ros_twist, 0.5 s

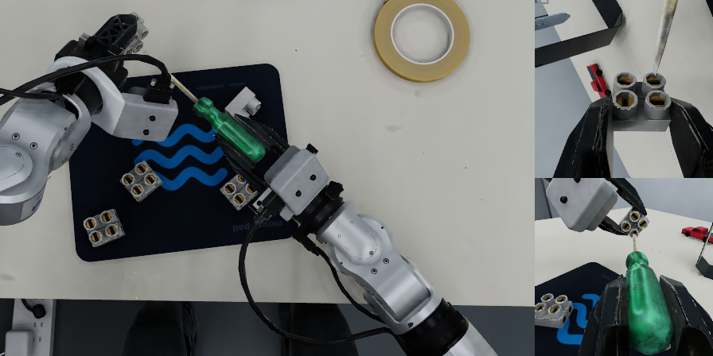R 279 12 98, 68 73 -3, 73 -68 4, 23. L 378 125 103, 73 -29 -62, -49 40 -77, 36. Camera 143 4 728, 14 -4 -99, -1 -100 4

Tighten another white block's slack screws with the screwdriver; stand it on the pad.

right_twist: {linear: {x: 0.000, y: 0.000, z: 0.000}, angular: {x: -1.26, y: -1.33, z: 0.08}}
right_gripper: {position: 0.000}
left_twist: {linear: {x: 0.000, y: 0.001, z: 0.000}, angular: {x: 0.00, y: 0.00, z: 0.00}}
left_gripper: {position: 0.000}
